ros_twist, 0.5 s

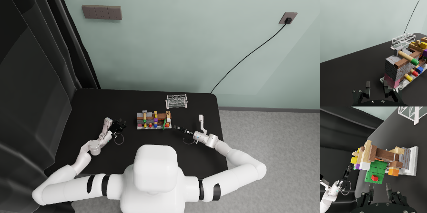R 448 -139 115, 46 86 -21, 25 -35 -90, 28. L 452 238 158, 84 -46 -27, -48 -88 1, 28. Camera -137 -11 1309, 53 0 -85, 3 -100 3

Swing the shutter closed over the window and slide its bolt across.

right_twist: {linear: {x: -0.001, y: 0.031, z: -0.008}, angular: {x: 0.32, y: 0.23, z: 0.04}}
right_gripper: {position: 0.029}
left_twist: {linear: {x: 0.003, y: 0.054, z: -0.034}, angular: {x: 0.12, y: 0.25, z: -0.04}}
left_gripper: {position: 0.029}
